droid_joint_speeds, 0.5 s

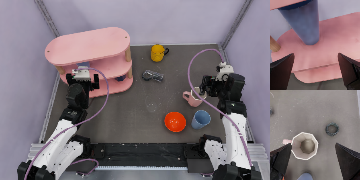R joints -13 48 42 -25 -12 -5, 281 -335 205, 86 2 -51, 1 -100 -2, 88. L joints -16 44 28 12 -22 9, 318 287 255, 99 10 -7, 8 -98 -17, 88. Camera -165 10 960, 49 4 -87, 1 -100 -4

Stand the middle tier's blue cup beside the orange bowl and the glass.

[0.00, 0.00, 0.00, 0.00, 0.00, 0.00, 0.00, 0.12, 0.37, 0.02, 0.42, 0.00, -0.04, 0.00]
